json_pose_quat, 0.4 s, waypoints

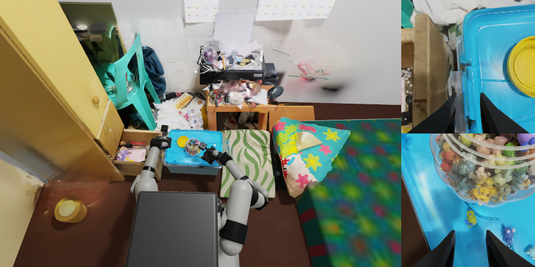R 479 -35 46, 29 57 -77, 89 -46 -1, 32. L 572 220 70, 56 -5 -83, -11 -99 -1, 24. Camera -166 -32 1327, 54 1 -84, 3 -100 0
{"right": {"position": [0.479, -0.035, 0.046], "rotation": [0.180, -0.805, -0.486, -0.290], "gripper": 0.032}, "left": {"position": [0.572, 0.220, 0.070], "rotation": [0.011, 0.954, -0.054, 0.294], "gripper": 0.024}}

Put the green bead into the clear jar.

{"right": {"position": [0.483, -0.030, 0.039], "rotation": [0.177, -0.803, -0.489, -0.291], "gripper": 0.033}, "left": {"position": [0.574, 0.217, 0.073], "rotation": [0.016, 0.951, -0.057, 0.302]}}
